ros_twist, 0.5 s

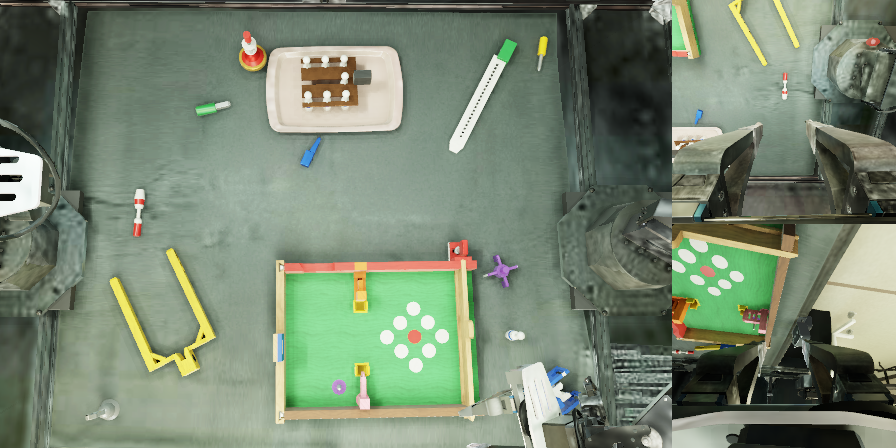R -245 -185 143, -10 62 -78, -98 -20 -4, 36. L 1 294 339, 0 0 -100, 0 100 0, 37. Camera -116 -4 858, 18 -2 -98, 0 -100 2

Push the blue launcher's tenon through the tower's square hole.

right_twist: {linear: {x: 0.008, y: -0.142, z: -0.003}, angular: {x: -0.19, y: -0.08, z: 0.33}}
right_gripper: {position: 0.037}
left_twist: {linear: {x: 0.000, y: 0.000, z: 0.000}, angular: {x: 0.00, y: 0.00, z: 0.00}}
left_gripper: {position: 0.037}
